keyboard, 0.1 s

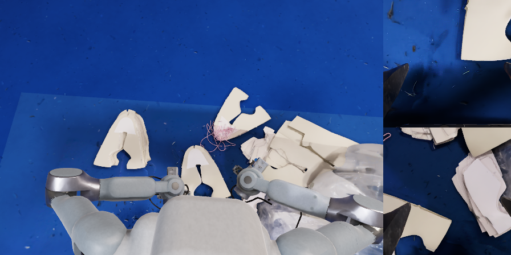R 258 1277 214, 16 97 20, 77 0 -63, 100. L -66 1342 137, -1 100 -1, 100 1 2, 100. Camera 1447, 1 94 33, 100 -1 0

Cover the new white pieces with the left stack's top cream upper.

L> a5 r3 w2
